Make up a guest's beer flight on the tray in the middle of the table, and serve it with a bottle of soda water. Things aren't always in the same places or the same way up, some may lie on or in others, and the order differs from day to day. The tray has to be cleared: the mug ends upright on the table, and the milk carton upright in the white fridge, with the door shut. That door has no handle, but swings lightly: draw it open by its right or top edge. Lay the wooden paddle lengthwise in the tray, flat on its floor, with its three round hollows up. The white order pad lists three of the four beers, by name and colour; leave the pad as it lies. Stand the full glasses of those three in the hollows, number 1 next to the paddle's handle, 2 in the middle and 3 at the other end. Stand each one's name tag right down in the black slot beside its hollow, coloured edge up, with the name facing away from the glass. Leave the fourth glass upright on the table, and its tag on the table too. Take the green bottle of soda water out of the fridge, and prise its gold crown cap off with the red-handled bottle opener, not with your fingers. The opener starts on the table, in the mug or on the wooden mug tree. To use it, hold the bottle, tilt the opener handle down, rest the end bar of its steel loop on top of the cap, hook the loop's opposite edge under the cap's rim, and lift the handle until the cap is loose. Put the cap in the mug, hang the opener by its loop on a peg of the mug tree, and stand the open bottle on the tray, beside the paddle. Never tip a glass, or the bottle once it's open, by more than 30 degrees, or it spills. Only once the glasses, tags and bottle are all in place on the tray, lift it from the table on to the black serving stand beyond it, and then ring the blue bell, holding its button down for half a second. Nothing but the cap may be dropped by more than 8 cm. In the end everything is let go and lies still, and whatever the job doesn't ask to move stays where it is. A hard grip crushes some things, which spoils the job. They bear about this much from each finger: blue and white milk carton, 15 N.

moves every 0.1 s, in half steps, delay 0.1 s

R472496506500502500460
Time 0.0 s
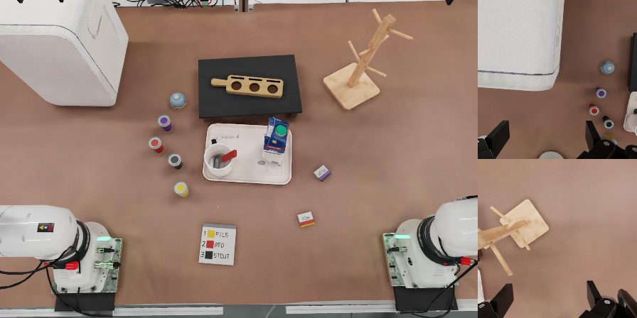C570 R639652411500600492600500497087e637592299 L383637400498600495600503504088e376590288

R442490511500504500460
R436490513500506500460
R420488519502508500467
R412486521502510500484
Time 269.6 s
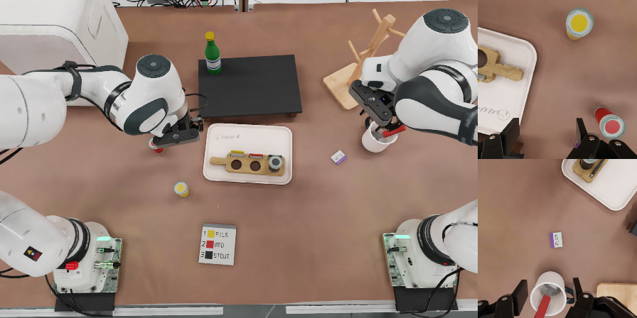C570 R588697353500600500443500582058e649592258 L451725354498600499403498478069e384590283

L408520515500486496500
L410522515502486496500
L428520511502488496500
L440518507502490496500
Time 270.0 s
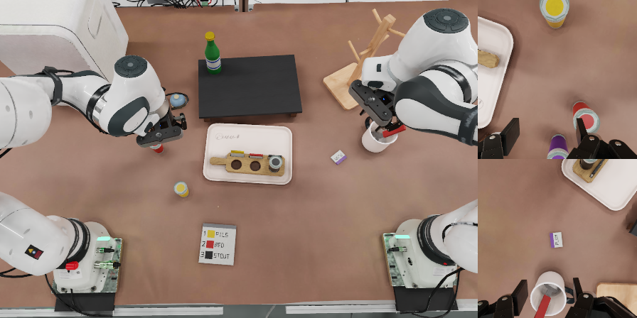C570 R588697353500600500443500582058e649592258 L436730356498600499404498471069e381589281

L450514506502492496500
L458512506502494496500
L468506506502494498500
L472504506
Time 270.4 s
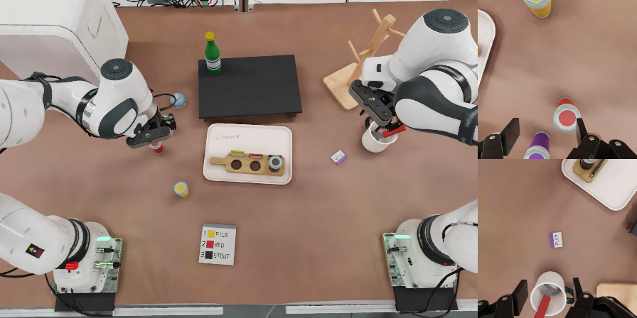C570 R588697353500600500443500582058e649592258 L429733357499600499405498467069e380589281

L478502506
L478502506502496498500
L478502508
L480502506
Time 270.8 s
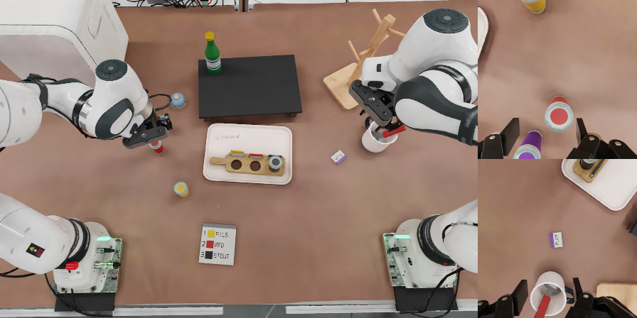C570 R588697353500600500443500582058e649592258 L426734357499600499406498466069e380589281

L480502506
L480502506502498498500
L486500506
L490498506
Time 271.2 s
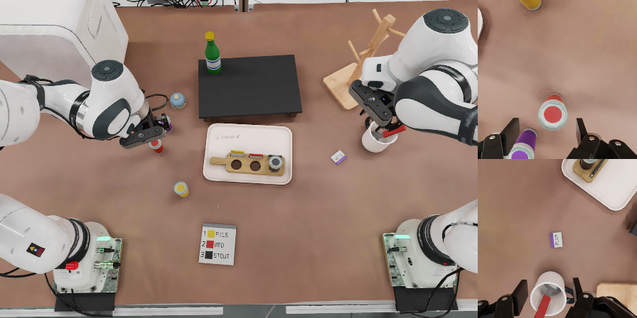C570 R588697353500600500443500582058e649592258 L424735358499600499406499465069e379589282

L494498506
L496496504
L496496504
L496498504
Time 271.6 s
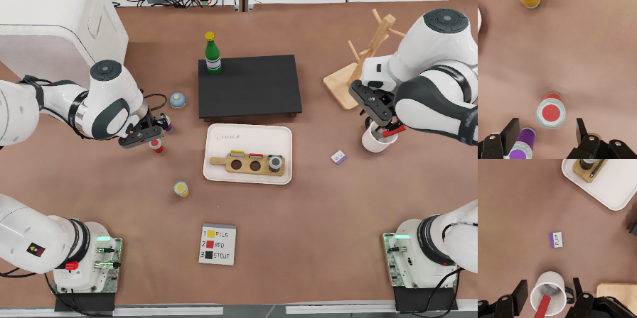C570 R588697353500600500443500582058e649592258 L423735358499600499406499465069e379589282

L498498502
hold
hold
hold
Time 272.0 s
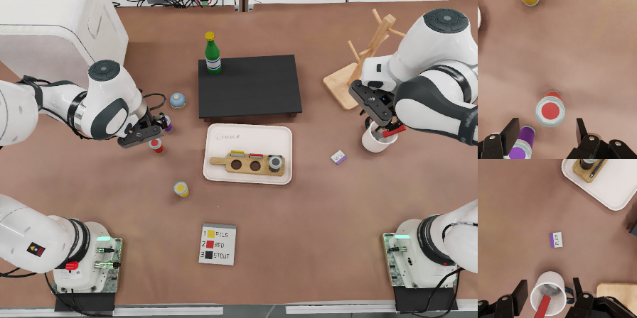C570 R588697353500600500443500582058e649592258 L423735359499600500406499465069e379589282

hold
hold
hold
L502520498
L502540496
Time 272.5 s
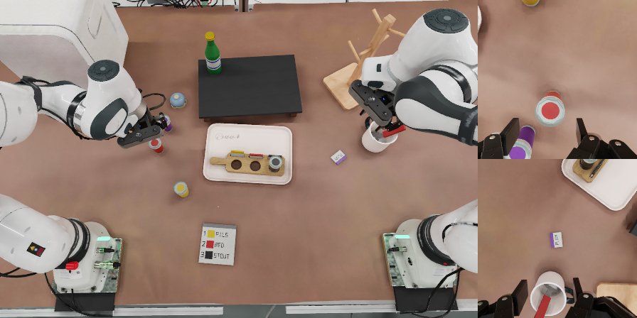C570 R588697353500600500443500582058e649592258 L423734358500600500407500464069e379589281

L502540496
L504550498
L506554500
L508556504
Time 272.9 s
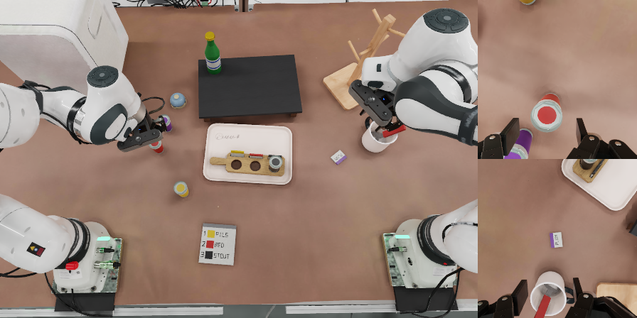C570 R588697353500600500443500582058e649592258 L422738357500600501407501464069e380590283

L508552504
L508548504
L508542504
L508540506
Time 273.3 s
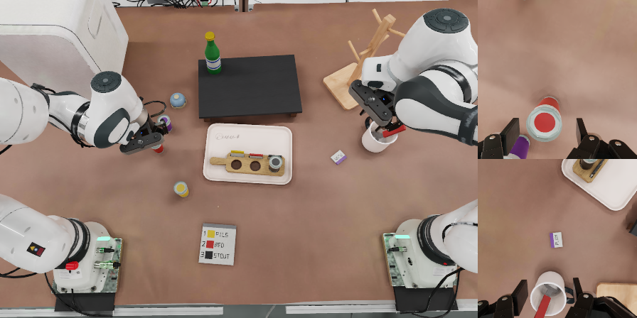C570 R588697353500600500443500582058e649592258 L422743357500600501407501464069e382590287

L508538506
L508538506
L508538506
L508532506
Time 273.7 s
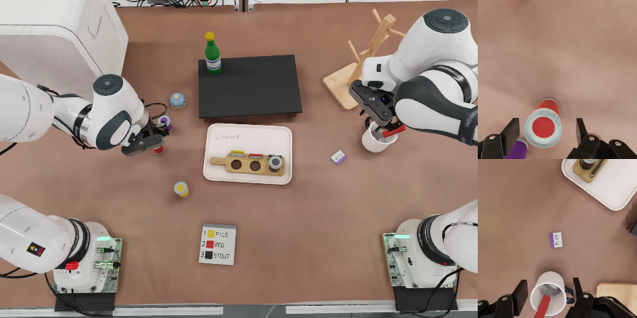C570 R588697353500600500443500582058e649592258 L422745357500600501407501464069e383591290

L508528506
L508522506
L508520506
L508518508
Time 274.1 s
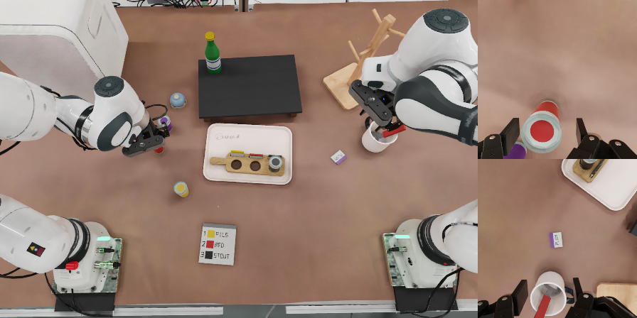C570 R588697353500600500443500582058e649592258 L422747357500600501407501464069e384591292

L508518508
L510518508
L510514508
L508510506
L504504504
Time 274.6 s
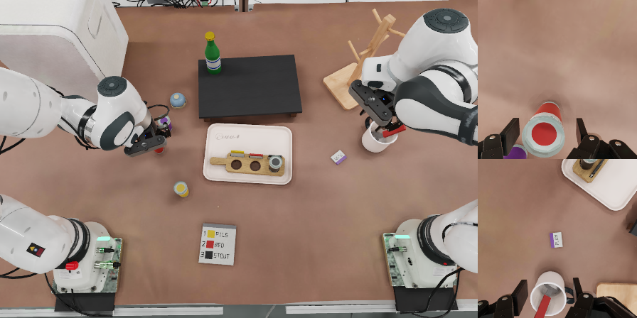C570 R588697353500600500443500582058e649592258 L423749358500600500407500464069e385592294

hold
L498494500
L496494498
L496494496
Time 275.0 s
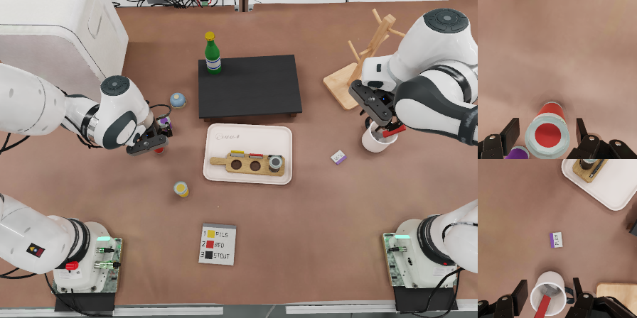C570 R588697353500600500443500582058e649592258 L424750358500600499406500465069e386593296

L496494496
L496494496
L496494496
L496494496
L498494496
